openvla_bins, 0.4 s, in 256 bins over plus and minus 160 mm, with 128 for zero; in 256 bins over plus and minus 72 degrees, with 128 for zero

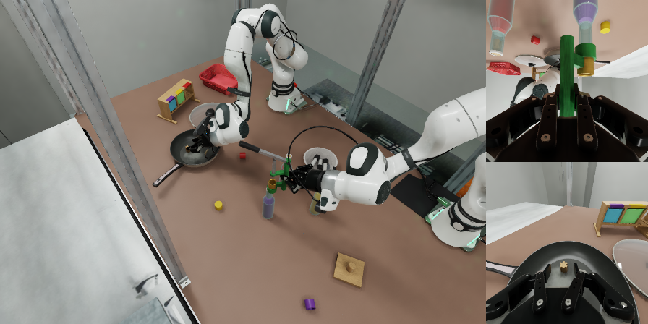R -260 -87 1436, -76 15 63, 37 -71 60, 57. L 154 49 1041, -67 -10 74, -63 61 -49, 21. Camera 1100, 0 -65 -76

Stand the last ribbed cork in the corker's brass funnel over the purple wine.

120 137 144 128 128 128 162 128 128 128 128 128 128 0
